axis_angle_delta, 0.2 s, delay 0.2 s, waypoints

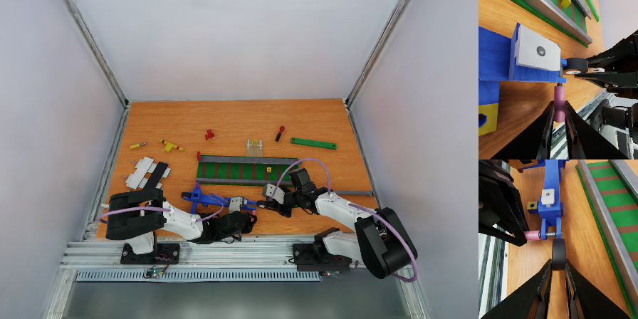R 172 -121 42, 12 69 -72, 98 -18 -1, 16. L 119 -59 37, 42 -66 -62, -14 -72 68, 13. Camera -173 -9 944, 52 0 -85, 0 -100 0

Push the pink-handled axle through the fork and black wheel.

right position: -0.4 -0.2 0.2; rotation: 0.93 -0.33 0.16 2.9; gripper: 0.0
left position: 0.2 0.0 0.0; rotation: 0.24 0.95 -0.21 2.0; gripper: 0.0
